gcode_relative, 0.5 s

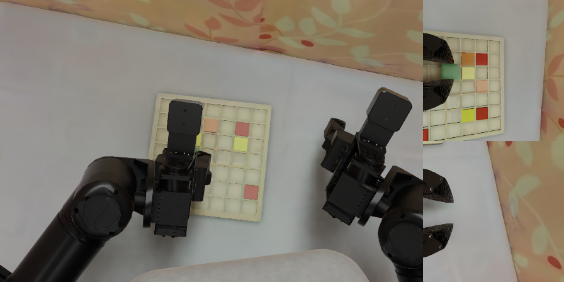R 401 -191 67, 52 -16 -84, -31 -95 -1, 33. L 321 89 50, 42 1 -91, 0 -100 -1, 23. Camera 169 27 1013, 18 3 -98, 14 -99 0

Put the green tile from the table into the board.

T1 G91 G1 X0.0 Y0.0 Z0.0 A0.0 B0.0 C0.0 S33.7
T2 G91 G1 X4.4 Y-34.7 Z-14.5 A-0.1 B-0.2 C0.7 S16.3
